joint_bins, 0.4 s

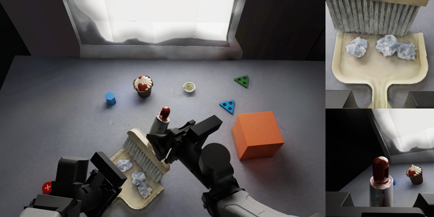R joints 23 116 57 58 -17 25, 474 22 136, 77 64 -2, 57 -70 -42, 31. L joints -9 98 52 -16 19 33, 339 161 18, 38 -39 -84, -72 -69 0, 22. Camera 154 7 771, 54 -1 -84, -3 -100 0

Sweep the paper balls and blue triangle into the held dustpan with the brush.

128 127 128 127 129 127 0 128 128 129 128 128 128 0
